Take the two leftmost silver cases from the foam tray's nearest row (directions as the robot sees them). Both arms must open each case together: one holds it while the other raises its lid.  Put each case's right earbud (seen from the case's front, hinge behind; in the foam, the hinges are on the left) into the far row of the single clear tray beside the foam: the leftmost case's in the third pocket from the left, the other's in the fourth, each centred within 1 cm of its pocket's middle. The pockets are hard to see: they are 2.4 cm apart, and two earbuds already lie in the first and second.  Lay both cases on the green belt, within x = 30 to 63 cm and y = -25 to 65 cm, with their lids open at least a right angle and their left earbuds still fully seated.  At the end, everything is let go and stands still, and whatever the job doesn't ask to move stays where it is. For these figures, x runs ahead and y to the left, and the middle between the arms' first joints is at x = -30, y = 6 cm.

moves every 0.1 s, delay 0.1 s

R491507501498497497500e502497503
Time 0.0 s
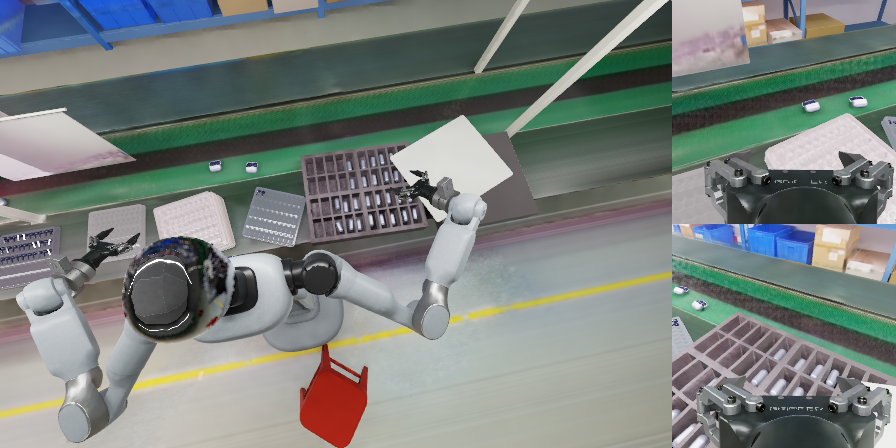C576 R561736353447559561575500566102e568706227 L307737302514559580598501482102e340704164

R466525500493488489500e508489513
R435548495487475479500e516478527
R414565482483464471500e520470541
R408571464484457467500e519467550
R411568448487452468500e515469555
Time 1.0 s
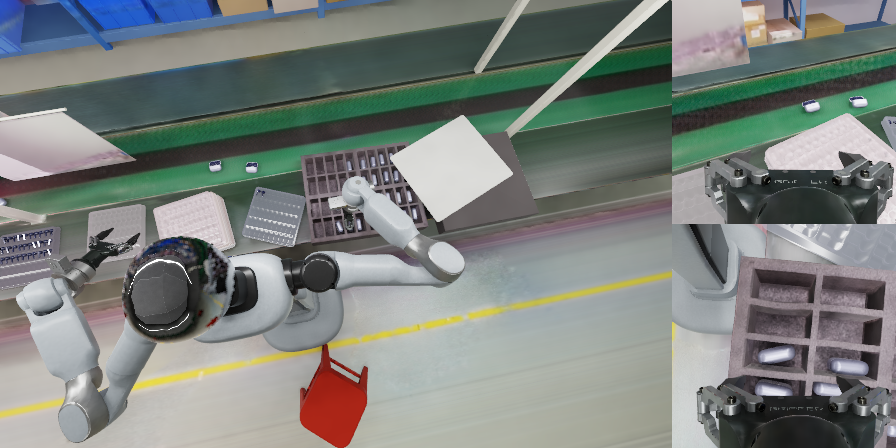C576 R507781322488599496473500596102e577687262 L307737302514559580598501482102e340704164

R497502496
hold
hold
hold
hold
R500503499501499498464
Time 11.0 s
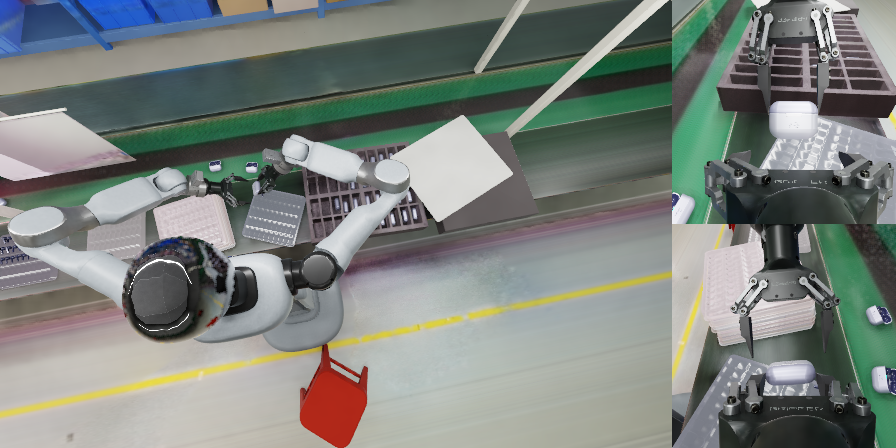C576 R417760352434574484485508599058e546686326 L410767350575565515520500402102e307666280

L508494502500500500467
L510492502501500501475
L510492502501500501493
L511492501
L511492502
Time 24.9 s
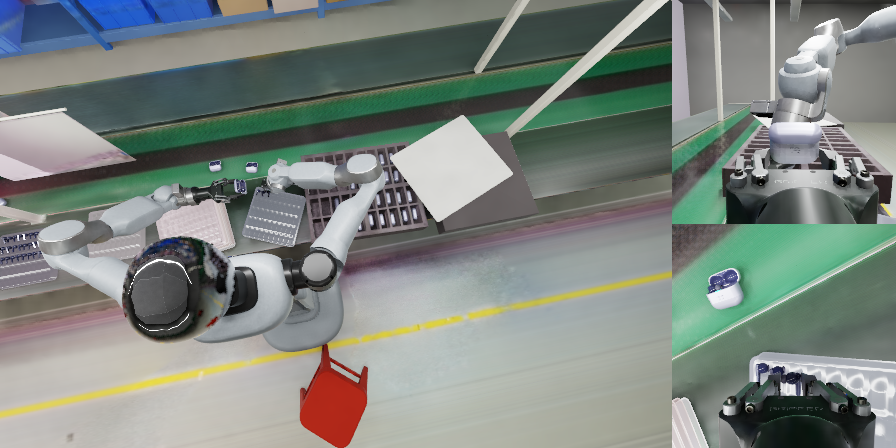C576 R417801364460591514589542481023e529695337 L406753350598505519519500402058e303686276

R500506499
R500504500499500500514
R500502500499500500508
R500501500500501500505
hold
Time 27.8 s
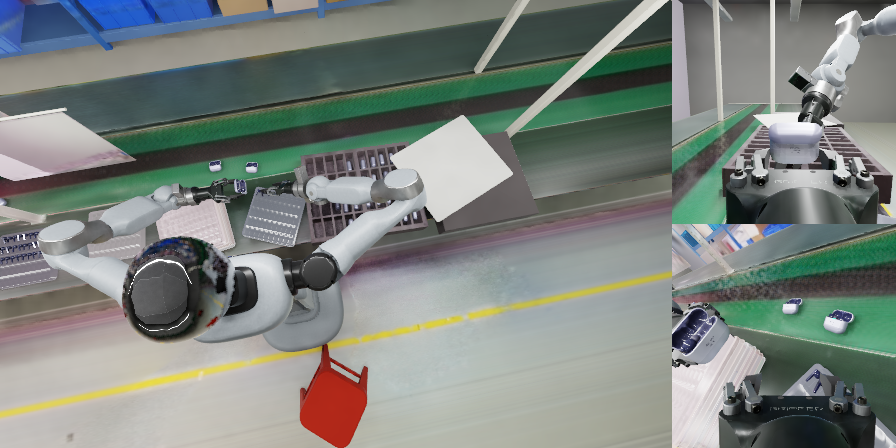C576 R423770357417551523552556564068e556681317 L406753350598505519519500402058e303686276

R502484499512490507500
R502483500512490507500
R501483499513489507500
R501484499513489507500
R501485498512490507500
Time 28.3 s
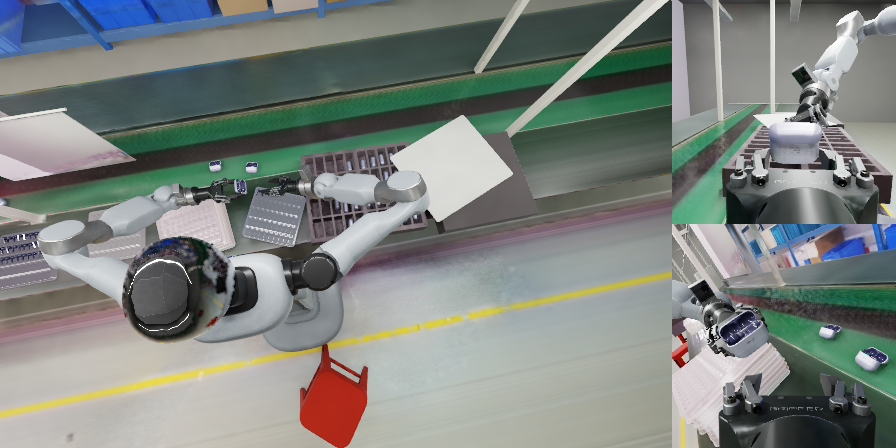C576 R422761355407535514529544585068e557681315 L406753350598505519519500402058e303686276

R499485499512490507500
R496485499512489508500e490497512
R493487499513488508500e486497516
R490491498513488506500
R487492499513489506500
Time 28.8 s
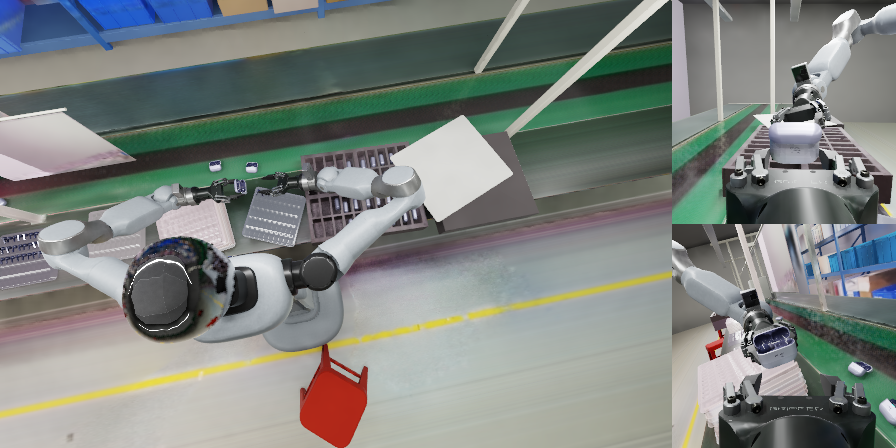C576 R420753352402519500505526597068e553681319 L406753350598505519519500402058e303686276

R483491498513489507500
R482493498512489507500
R482495498511490506500
R483496499509492505500
R489498500505495503500
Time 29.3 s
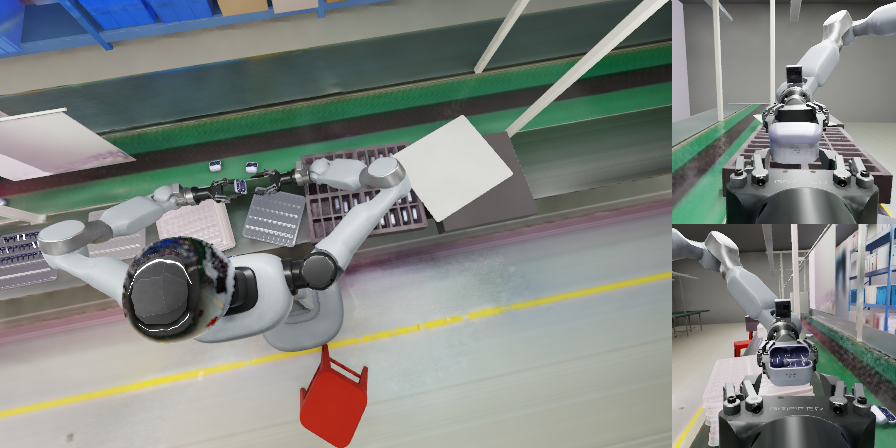C576 R411749350402509483484504599068e544684328 L406753350598505519519500402058e303686276

R492500501502498501500
R492500500
R491499499
R495499500
R496500500
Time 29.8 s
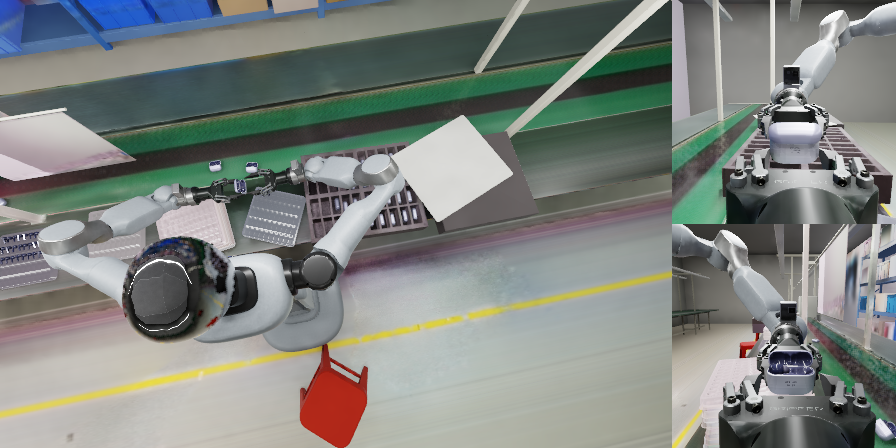C576 R407749350402508480480501598068e540685331 L406753350598505519519500402058e303686276

R495500500e500505500
R493500500e499505500
R494499501
R495500500
R497500500500501500478
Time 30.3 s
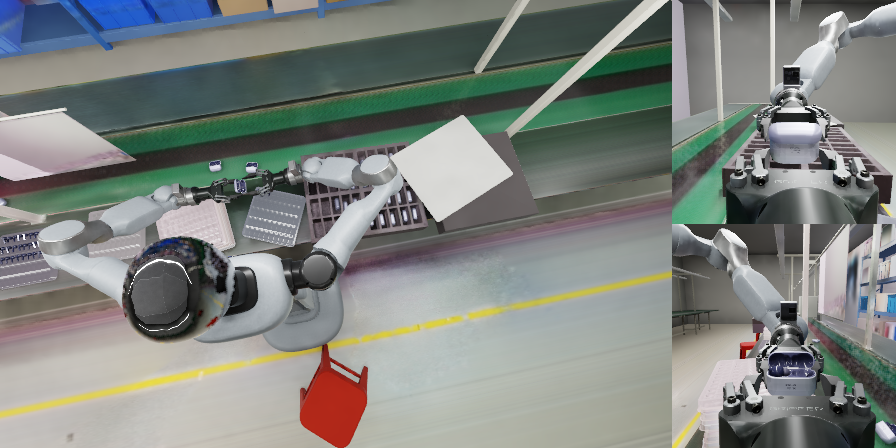C576 R404750349402508480480501598068e540687331 L406753350598505519519500402058e303686276

R498499501500501500478
R500499500500500500484
R500499500500500500489
R500499500500500500489
R500499500500500500489
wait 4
L499499500500500501522
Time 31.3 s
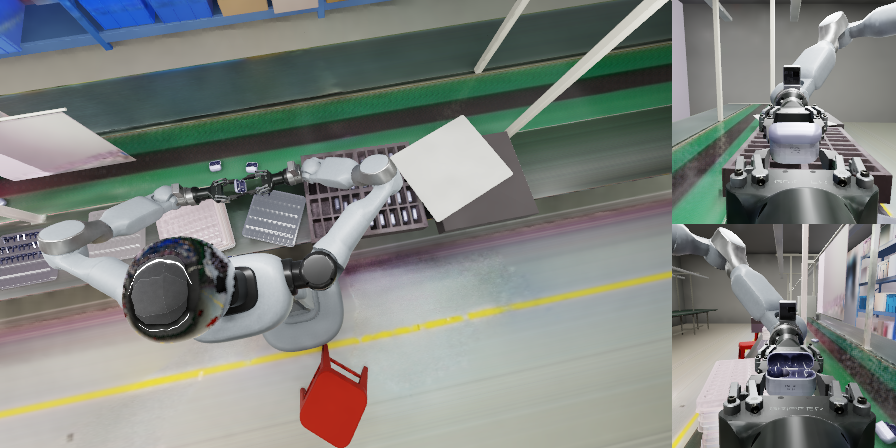C576 R404750349402508481481501598058e539687332 L406753350598505519519500402058e303686275

L498499500500500501522
L494495499500500502518
L491493496499500503506
L484487495499500505500
L480484493499501507500
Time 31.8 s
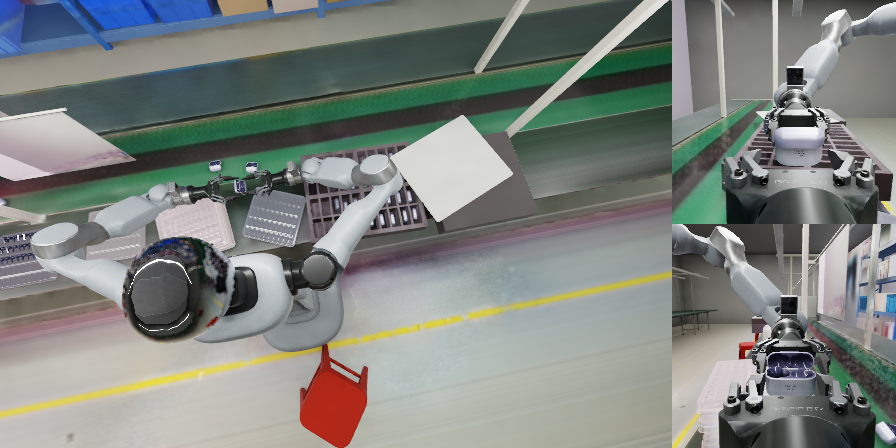C576 R404749349402508481481501598058e539687332 L402750350598509520520500402080e301684272

L477480494499501507500
L477480493499501507500
L486489495499500504500
L497496497
L502501496
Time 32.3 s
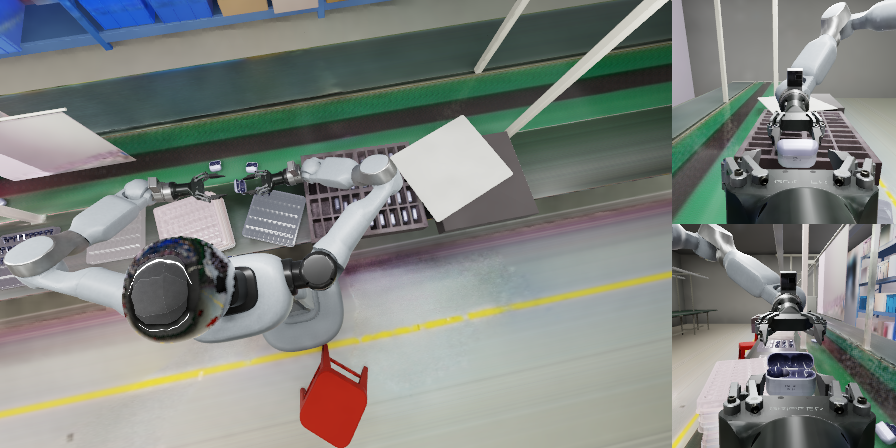C576 R404750349402508481481501598058e539687332 L392743348596519520520500402080e298678261

L501501498
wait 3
R501505503500500499490e498501501
R502519512501500494490e493501505
R504539524501500487490e486501509
R508555536501500482490e479502513
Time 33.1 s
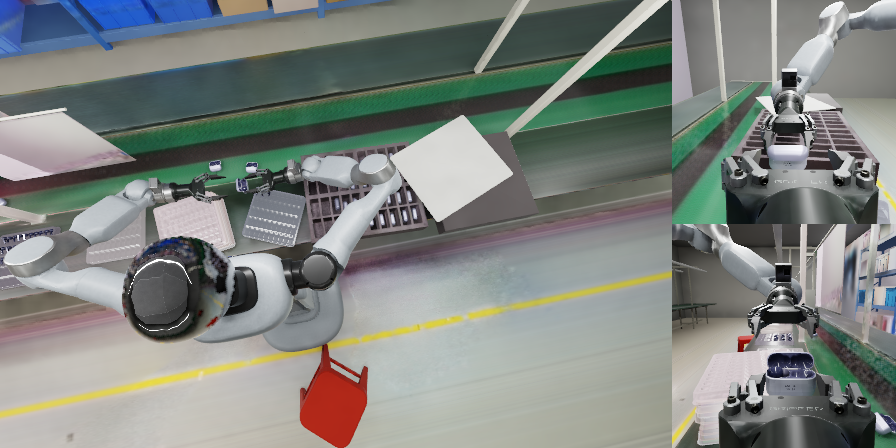C576 R404755353403514481481501598058e537687333 L393743348596519519520500402080e298678261

R514565549502502478490e473502516
R521570558502503474490e469501517
R528567566502504472490e465501517
R533558573503506471490e462502516
R536548576503508472490e461502514
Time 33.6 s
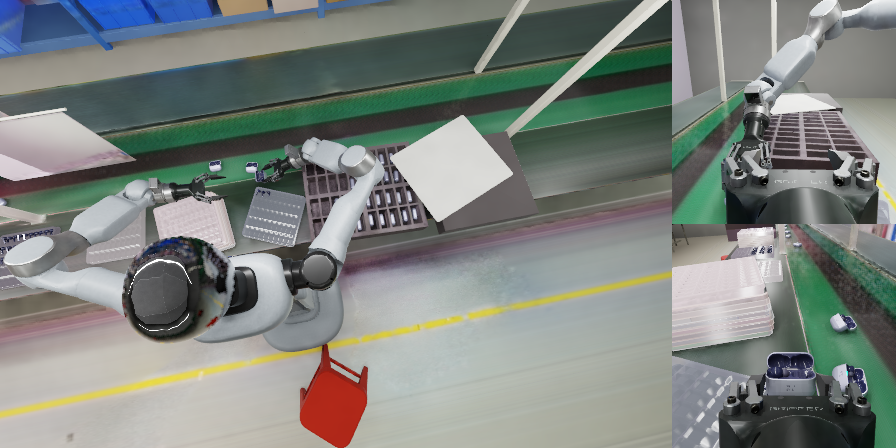C576 R415787380417554486487507599058e523688340 L393743348596519519520500402080e298678261

R536534575503509474490e460502513
R535522572503510476490e460502511
R531509566503510479490e463502508
R525500557503510483490e467502506
R519495546503509487490e473501504
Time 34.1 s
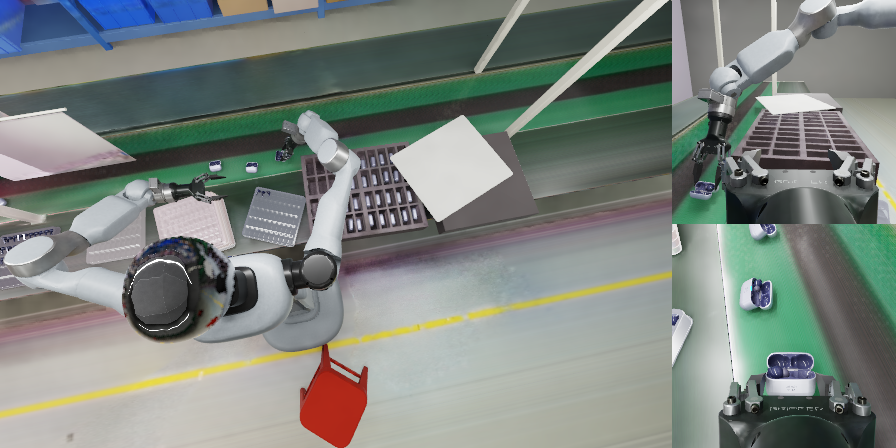C576 R432799414446584500507505600058e505688346 L393743347596519519520500402080e298678261

R514494533503507490490e480501502
R508496519502504494490e488500501
R502498507e494500501
hold
hold
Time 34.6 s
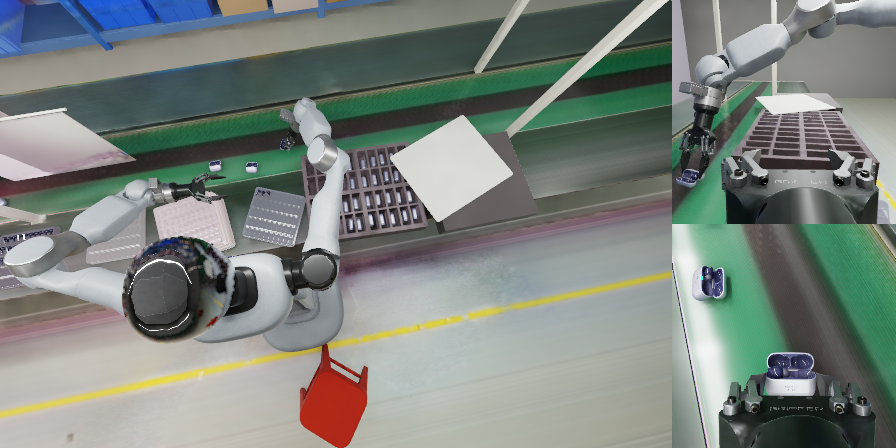C576 R437797426457590507516500599058e497689347 L393743347596519519520500402080e298678261

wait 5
R500507500
R500513500
R500515499
R500510499
R500507500
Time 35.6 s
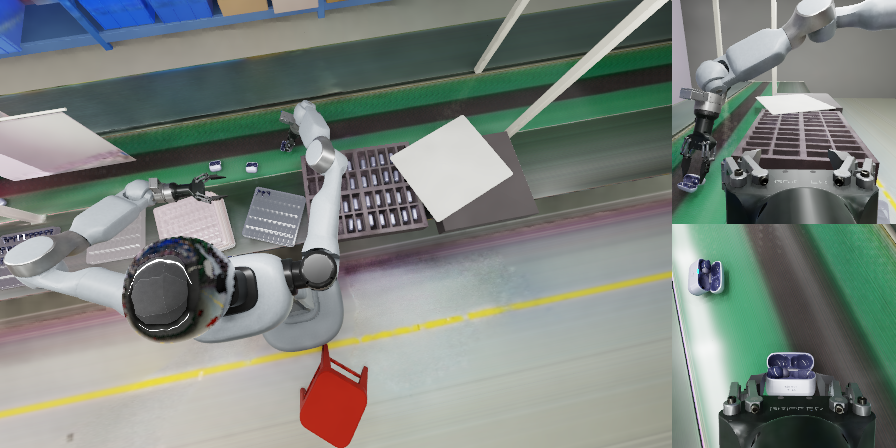C576 R437801426457590506516500599058e496692347 L393743347596519519520500402080e298678261

R500507500
R500508500
R500507500
R500506500
R500506500
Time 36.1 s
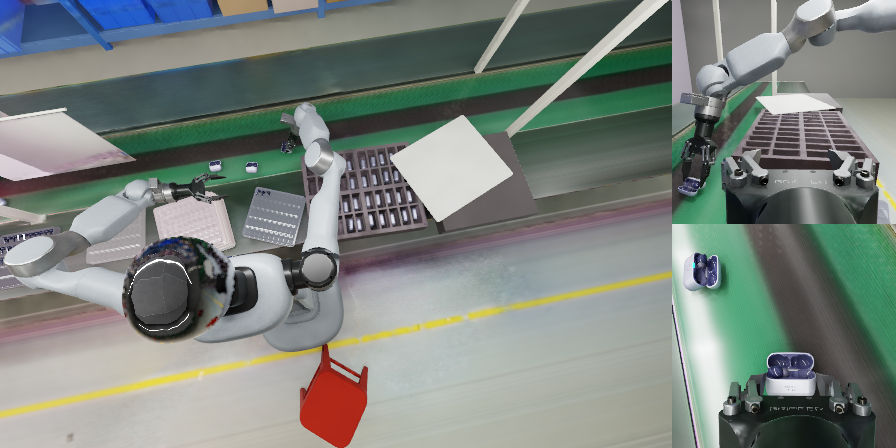C576 R437804426457590507516500599058e494694346 L393743347596519519520500402080e298678261

R500505500
R500503499500500500514
R500501499500500500510
R500501500500500500507
hold
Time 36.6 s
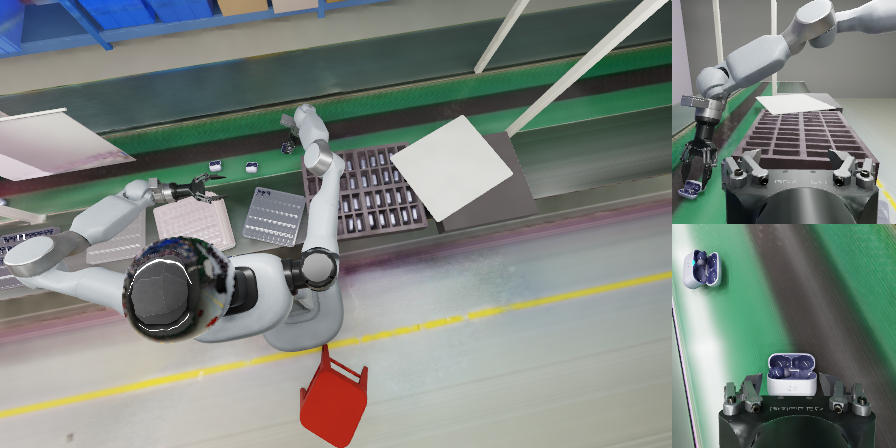C576 R437805426457590506515500599067e494695346 L393743347596519519520500402080e298678261

hold
hold
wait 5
R504490499
R509480499
R520462501
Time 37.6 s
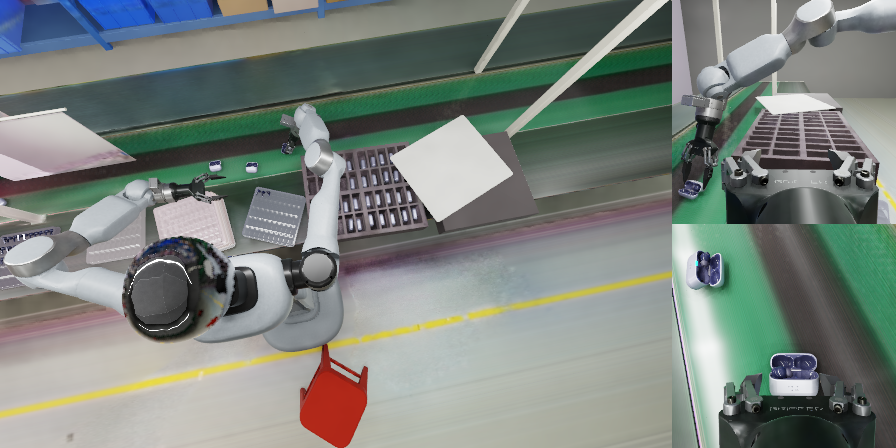C576 R437803425457590506515501599067e496693346 L393743347596519519520500402080e298678261

R526451500
R528445499
R526446497
R526448495
R526447496
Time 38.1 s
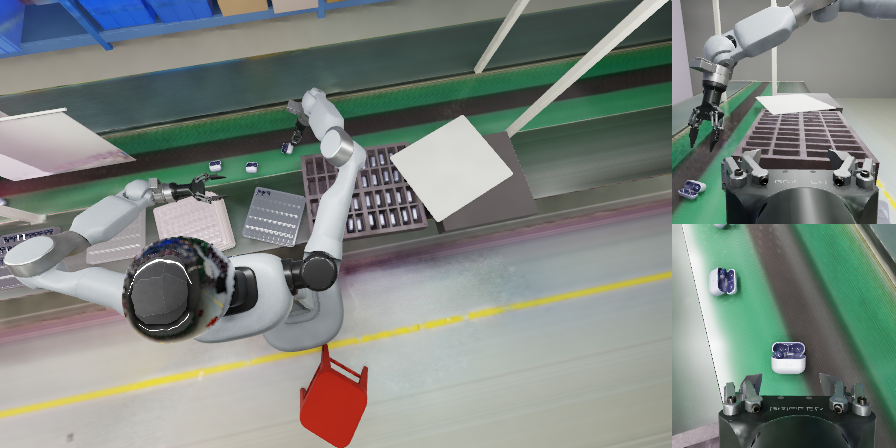C576 R449780424457590506515501599067e509674344 L393743347596519519520500402080e298678261

R516468499
R506489501
R501502498
R502501499
hold
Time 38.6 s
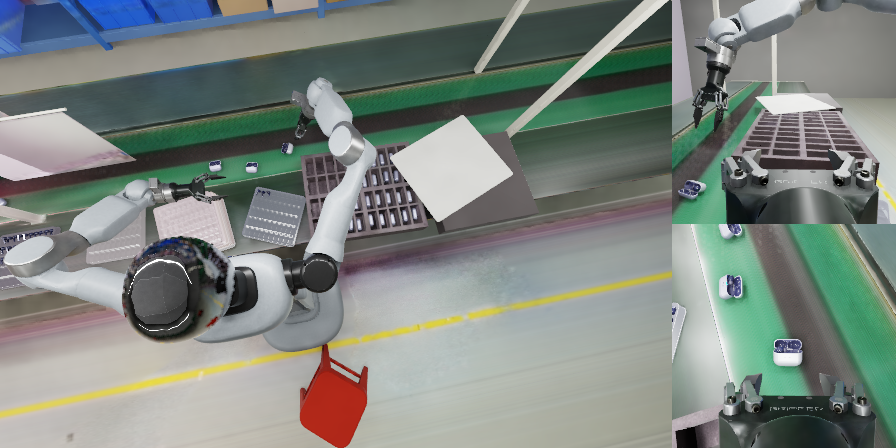C576 R454769423457590506515500599067e515666341 L393743347596519519520500402080e298678261

hold
hold
hold
R503500500e501498499
R509503496501498496500e502493498
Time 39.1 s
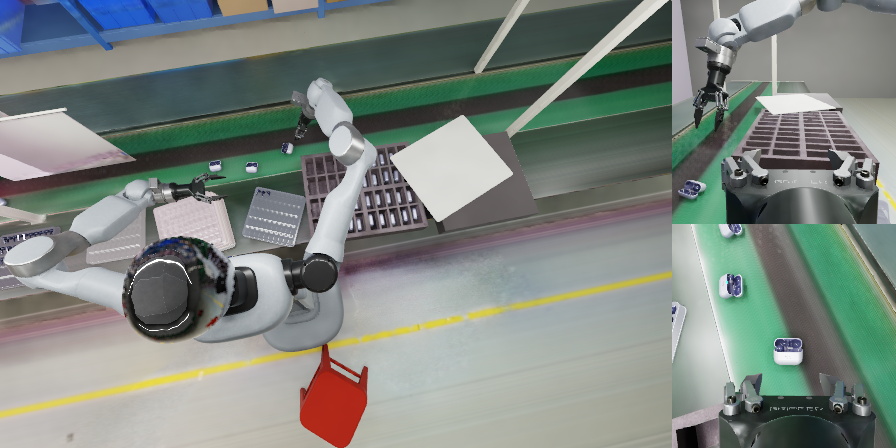C576 R454769423457590506515500599067e516666341 L393743347596519519520500402080e298678261

R519508491503496492500e504487496
R529511486504494490500e506480493
R541514479504493487500e507474490
R551515473504492485500e508470487
R559515464503491484500e510466484
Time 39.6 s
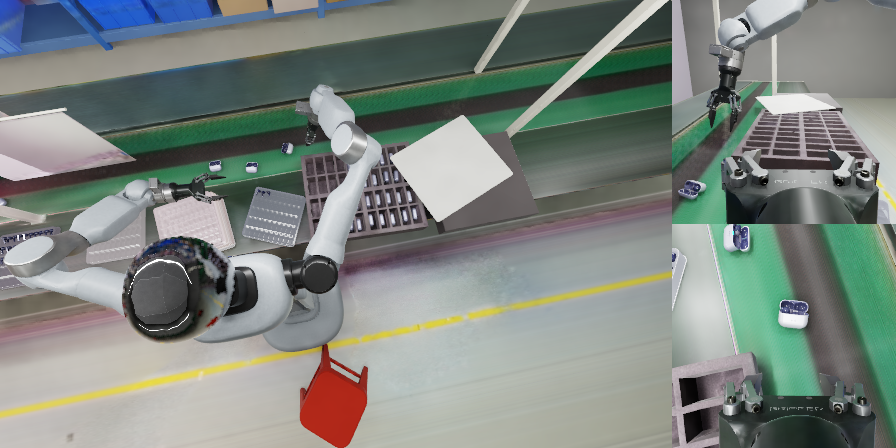C576 R469774417473596509506492600067e518657338 L393743347596519519520500402080e298678261

R567515456502491485500e512465480
R571513446501491486500e513464477
R572512436499492487500e513464474
R568511425497493490500e513465471
R560509417496495494500e514467469
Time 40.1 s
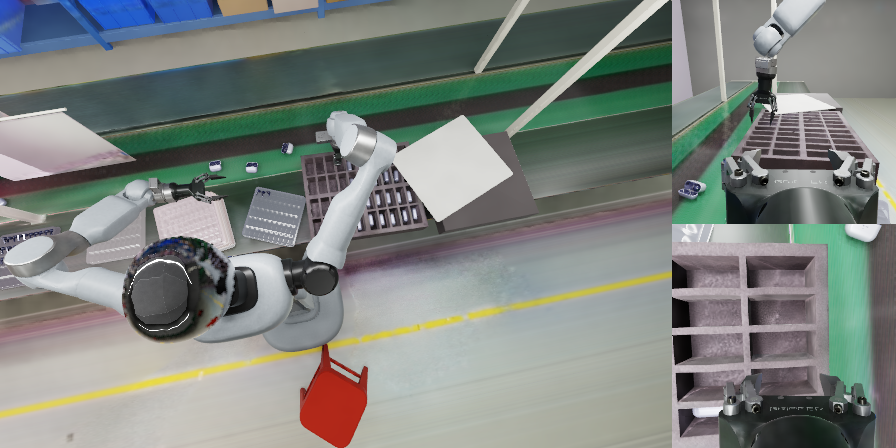C576 R504781393497599510487489599067e524640327 L393743347596519519520500402080e298678261

R550507410495497497500e514470467
R537506407495498499500e513473467
R522504408495499502500e513477468
R508502410494501505500e512480469
R497500418495502507500e511484471
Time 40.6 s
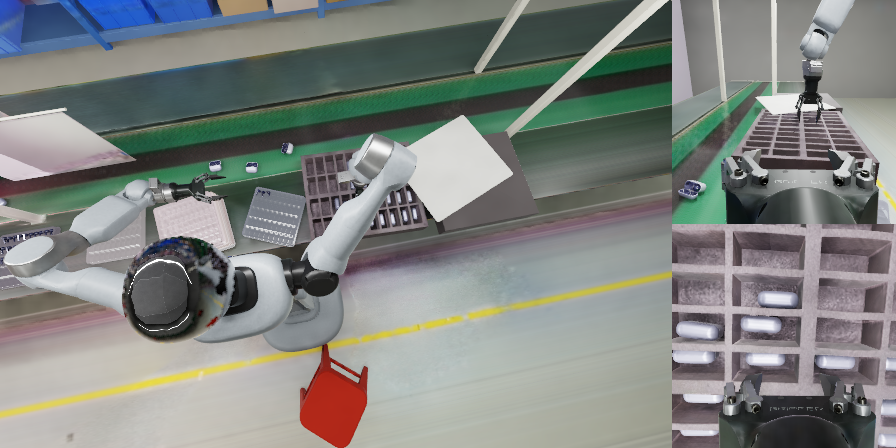C576 R525783350499600504482496598067e530626311 L393743347596519519520500402080e298678261

R490499429496502507500e510487475
R485499443497502507500e508491479
R485498459498502506500e506494485
R490498476499501504500e503496491
R495499491e501498496
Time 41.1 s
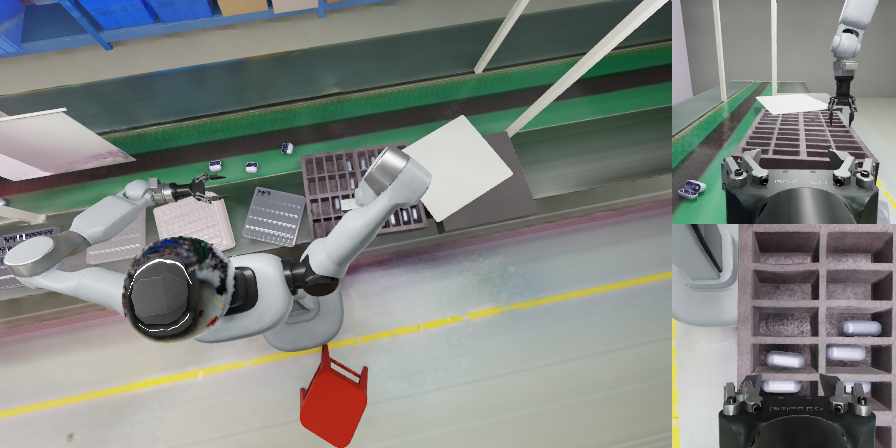C576 R521783322489599498485500599067e534621301 L393743347596519519520500402080e298678261

R498500499
hold
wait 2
R499503501500501498500
R499507501500502497500
R498509500500502496500
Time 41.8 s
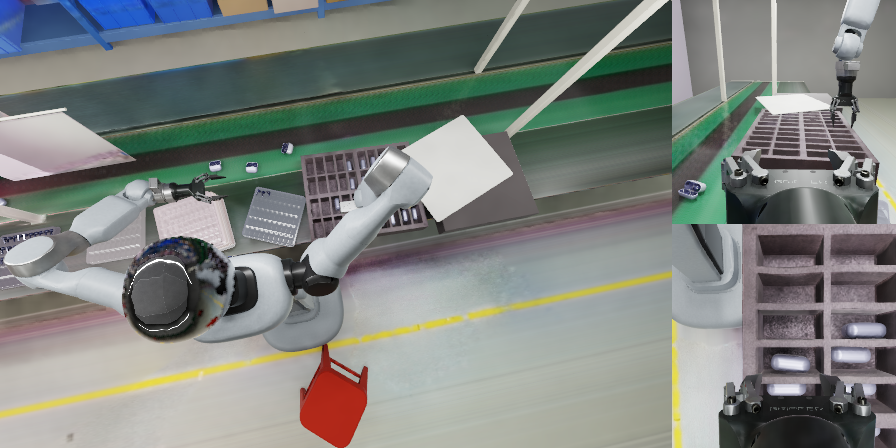C576 R520784321490599499486500599067e534621301 L393743347596519519520500402080e298678261

R498509500500502496500
R496509499500502497500
R497509500500502497500
R498509499
R498509500500500499500
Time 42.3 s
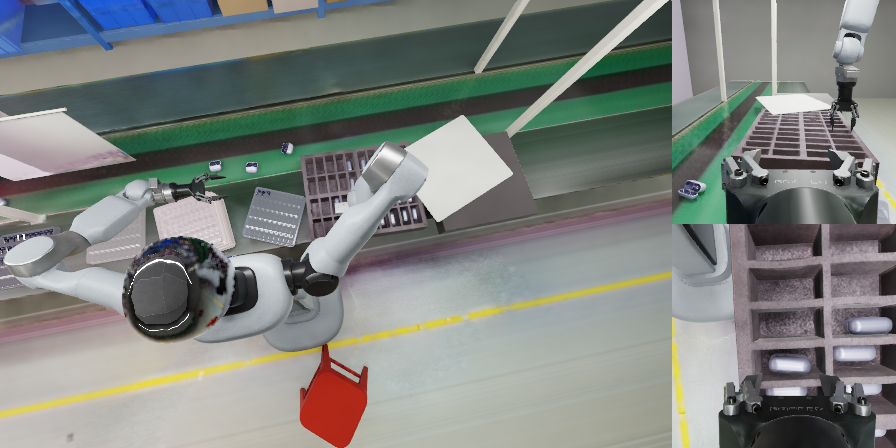C576 R520788321496600499490500600067e534625306 L393743347596519519520500402080e298678261

R499509500
R499509501
R500509500
R500509501
R500509500
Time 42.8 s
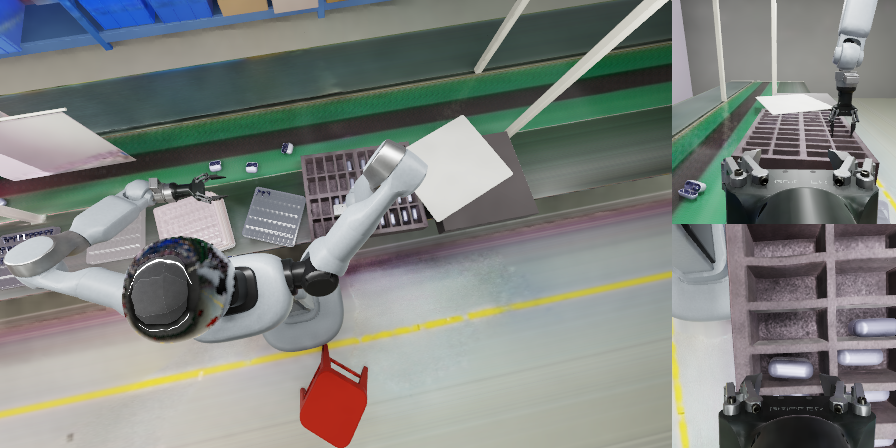C576 R519793321497600499490500600067e535629310 L393743347596519519520500402080e298678261

R500509501
R500505501
R500504501
R500505501
R500506500
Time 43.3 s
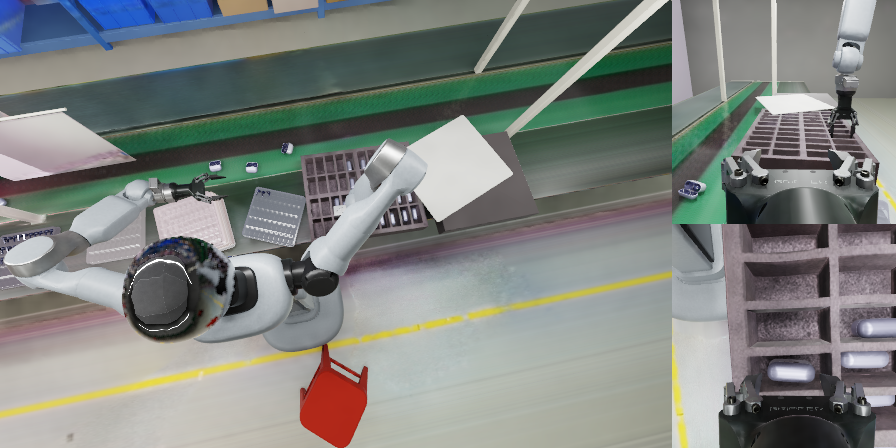C576 R519796321497600499490501600067e537632312 L393743347596519519520500402080e298678261

R500506501500500500493
R500506501500500500493
R500505501500500500495
R500503501500500500494
R500501501500500500495
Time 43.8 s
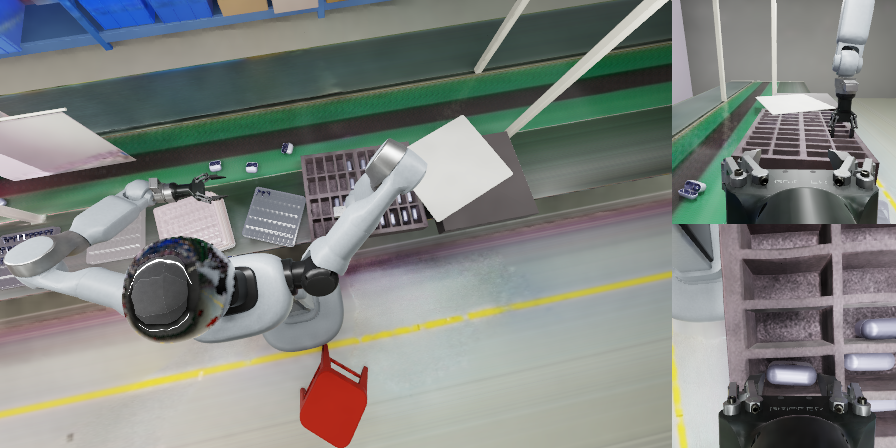C576 R519798321497600499491501600061e537634314 L393743347596519519520500402080e298678261

R500500501500500500490
R500500501500500500491
R500500501500500500491
R500500501500500500492
R500500501
R500500501
R500500501
R500501500
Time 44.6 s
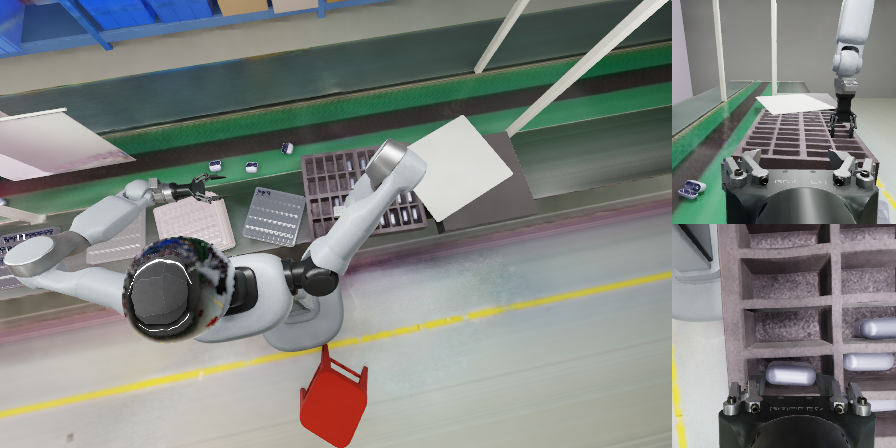C576 R519798321497600499491501600059e537634313 L393743347596519519520500402080e298678261

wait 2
R500493499
R500485499
R500472500
R500463500
R500454501500500504490
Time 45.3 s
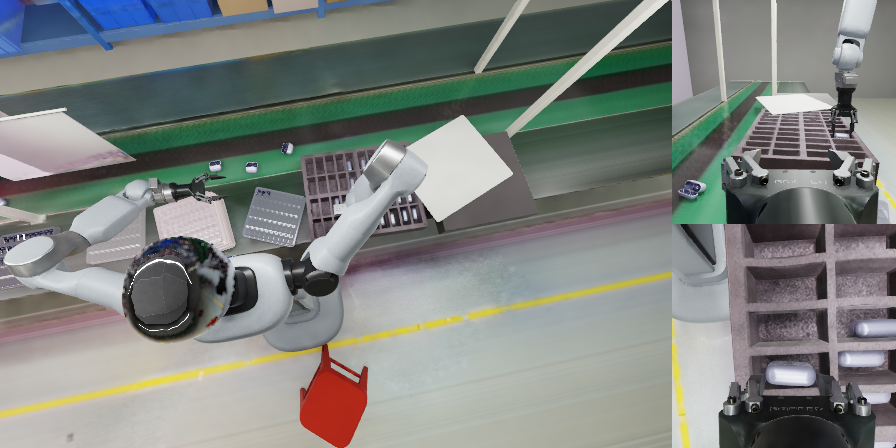C576 R519791321496600499491501600059e535628308 L393743347596519519520500402080e298678261

R500450500499500509490
R504469503500500506490
R506489505
R502499500
hold
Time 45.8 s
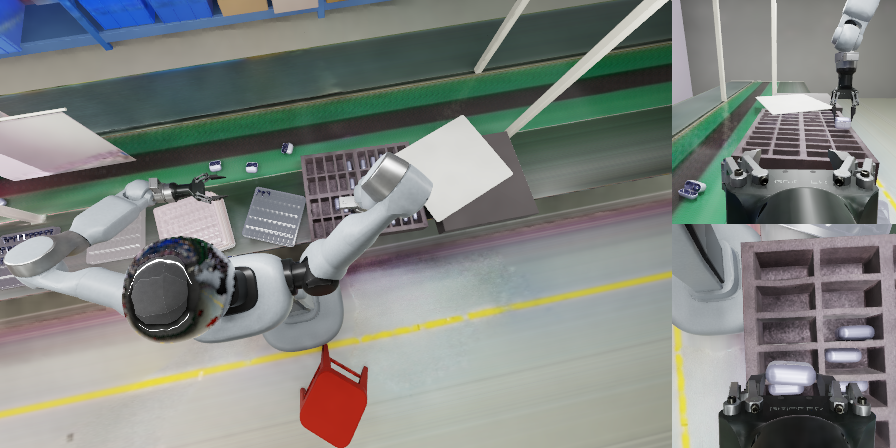C576 R519776321488599498490501600059e532616295 L393743347596519519520500402080e298678261

R498499504e497499502
R489497515501500501490e492499508
R474495531501499504490e485500517
R456493544501497507490e478502526
R437492553502496510490e472505532
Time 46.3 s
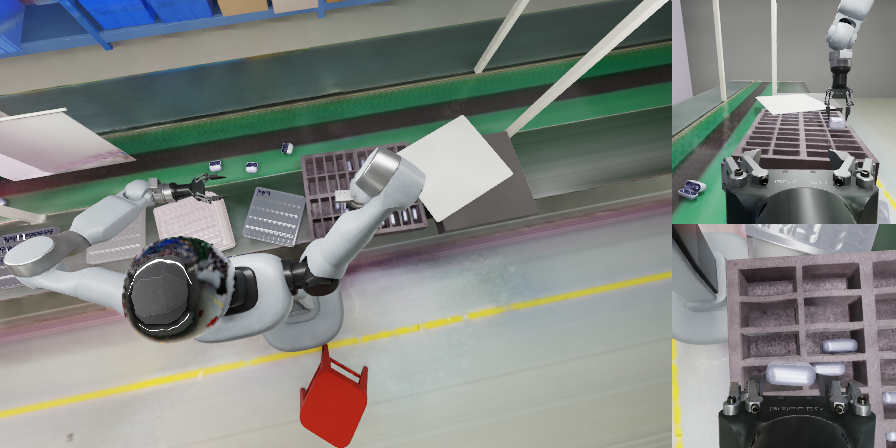C576 R511775329483599498491500600059e528616300 L393743347596519519520500402080e298678261

R415491554502495513490e468508536
R396490548500494517490e466513538
R381487538499492520490e465517538
R376484525498492521490e466519535
R379481512496493521490e468520531
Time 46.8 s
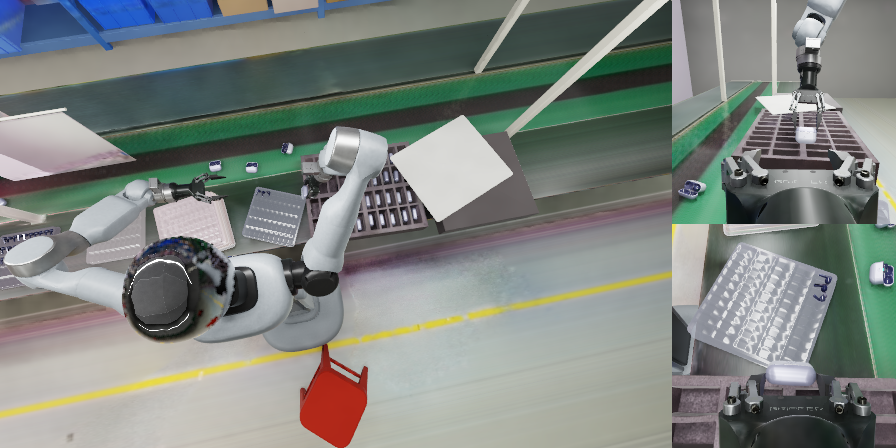C576 R460768352455589496484496599059e513622316 L393743347596519519520500402080e298678261

R393480502495494519490e473519526
R417482497496495515490e479516519
R449487496498497510490e487510511
R480495498499499504490e495504504
R496500499
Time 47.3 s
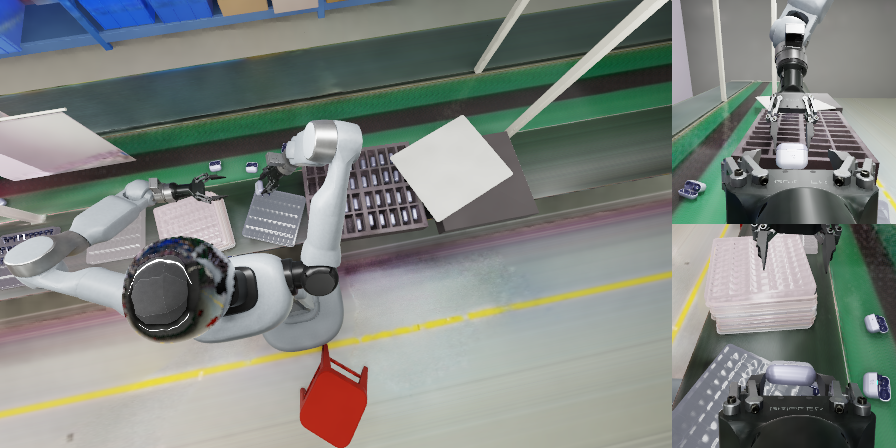C576 R419760353433573486477497597059e502629327 L393743347596519519520500402080e298678261

hold
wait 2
L508503502499501502500e502496506
L526514506496502509500e508487523
L545528508493502517500e517474541
L548538505493503524500e526463549
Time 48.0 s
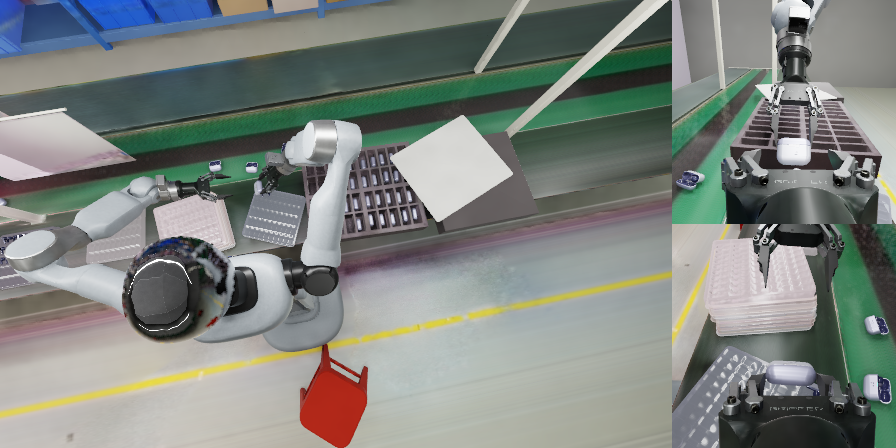C576 R418760352433573486477497597059e502629327 L399748350594529518520497402080e300674267

L534546499495503529500e531458546
L515541499499502527500e530460535
L503527497500501519500e522472521
L499512498500500508500e509488508
L499503499
